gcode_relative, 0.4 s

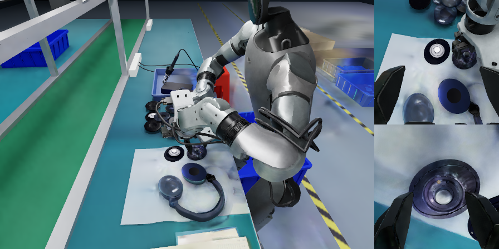R 179 -25 20, -14 11 -98, 86 50 -7, 53. L 235 67 168, 15 -70 -70, -98 -21 1, 80. Camera 227 576 555, -2 -81 -58, -100 1 1

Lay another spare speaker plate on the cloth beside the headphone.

T1 G91 G1 X-0.8 Y-9.6 Z20.0 A0.9 B-0.1 C0.0 S55.8
T2 G91 G1 X0.0 Y0.0 Z0.0 A0.0 B0.0 C0.0 S81.8
